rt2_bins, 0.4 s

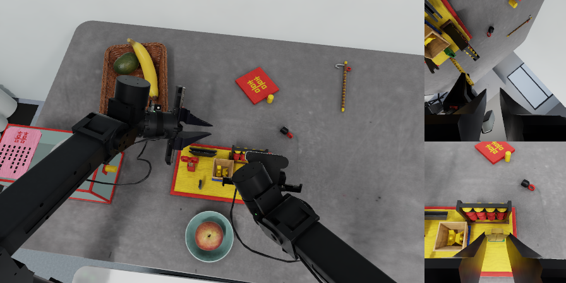R 347 -89 119, 67 0 -74, 0 -100 -1, 24. L 403 45 207, 23 -88 -42, 76 -11 64, 15. Camera 144 5 765, 38 4 -92, 11 -99 0

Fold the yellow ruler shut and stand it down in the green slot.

0 128 128 128 128 128 128 255 128 128 128 128 128 128 209
